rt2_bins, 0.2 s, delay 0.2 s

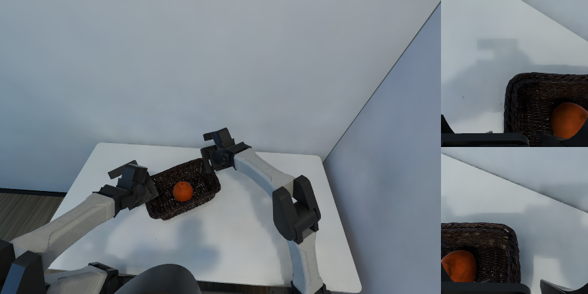R 432 6 114, 47 41 -78, 49 -86 -16, 64. L 292 255 101, 58 17 -79, 48 -86 17, 62. Camera -52 -34 834, 65 2 -76, 5 -100 2

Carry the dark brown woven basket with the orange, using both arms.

0 128 128 126 128 128 128 35 129 128 126 127 127 128 40
